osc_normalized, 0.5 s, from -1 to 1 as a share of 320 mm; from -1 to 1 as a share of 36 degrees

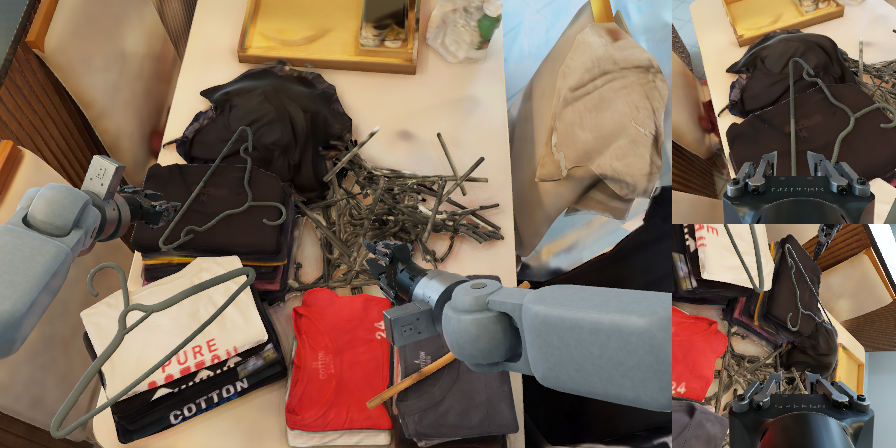R 484 -159 322, 71 24 -66, 68 -4 73, 28. L 713 138 232, 47 -39 -79, -67 -74 -4, 37. Camera 98 -4 1227, 44 -12 -89, -26 -97 0

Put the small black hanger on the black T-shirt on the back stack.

[0.000, 0.000, 0.000, 0.000, 0.000, 0.000, 0.42, -0.027, 0.022, 0.088, 0.000, 0.001, -0.001, 0.24]
